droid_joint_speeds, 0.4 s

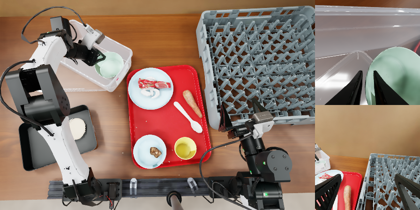R joints 0 0 2 -1 -10 -1, 240 -219 222, 98 18 1, 18 -98 2, 94. L joints 11 136 106 -44 33 44, 517 253 52, 31 -50 -81, -65 -73 20, 21. Camera 65 29 789, 30 -1 -95, -2 -100 0

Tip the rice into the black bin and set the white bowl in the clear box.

[0.00, 0.00, 0.00, 0.00, 0.00, 0.00, 0.00, 0.05, -0.01, -0.02, 0.03, 0.00, 0.00, 0.76]
